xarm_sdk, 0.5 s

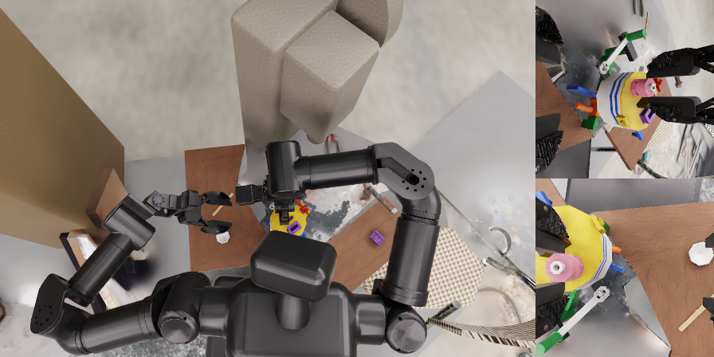R 295 18 203, -2 -2 -100, 99 14 -2, 31. L 278 182 182, 7 -82 -57, -100 -9 0, 54. Camera 20 58 1302, 32 1 -95, 6 -100 1
right.set_servo_cartesian([295.0, 18.4, 202.6, -178.7, 1.1, 97.9])
right.set_gripper_position(322)
left.set_servo_cartesian([277.9, 181.5, 182.3, -179.5, -55.0, -85.4])
left.set_gripper_position(553)

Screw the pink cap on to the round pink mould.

right.set_servo_cartesian([297.9, 19.5, 199.3, -179.3, 1.3, 82.2])
right.set_gripper_position(0)
left.set_servo_cartesian([277.9, 181.6, 182.5, -179.8, -55.0, -85.0])
left.set_gripper_position(556)
